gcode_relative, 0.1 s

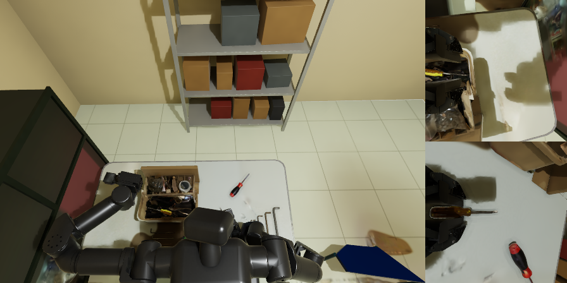R 272 -72 17, 55 19 -81, 33 -94 0, 21. L 340 413 234, 2 21 -98, 99 -16 -1, 32. Camera -112 -24 1392, 57 2 -82, 0 -100 -2

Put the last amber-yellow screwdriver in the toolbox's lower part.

T1 G91 G1 X-0.9 Y0.2 Z10.1 A0.0 B0.1 C0.8 S0.1
T2 G91 G1 X0.0 Y0.0 Z0.0 A0.0 B0.0 C0.0 S32.3
